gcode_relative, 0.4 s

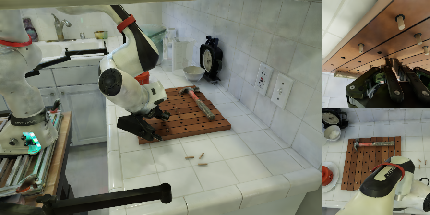R 499 -128 40, 50 49 -72, -70 71 0, 15. Camera 344 -796 500, 19 83 -52, 97 -23 0

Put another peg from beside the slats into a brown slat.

G91 G1 X0.3 Y-0.3 Z28.3 A9.5 B12.1 C-14.8 S14.5
